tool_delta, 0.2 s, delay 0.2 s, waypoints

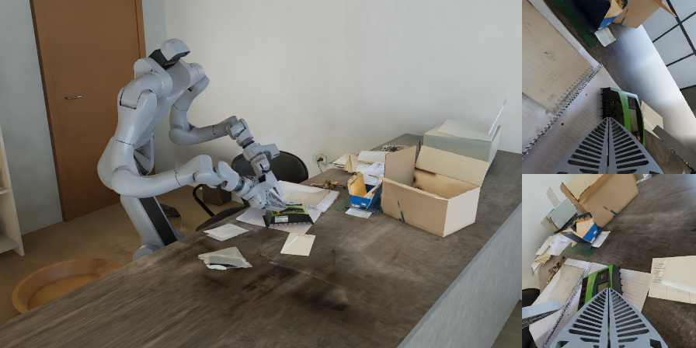R 86 767 1730, 69 57 44, 9 55 -83, 0. L 80 770 1882, 53 69 -50, 7 -62 -78, 0. Camera 856, 0 34 94, 100 0 0

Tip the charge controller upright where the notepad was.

R504515493501500498500 L491507499500501498500
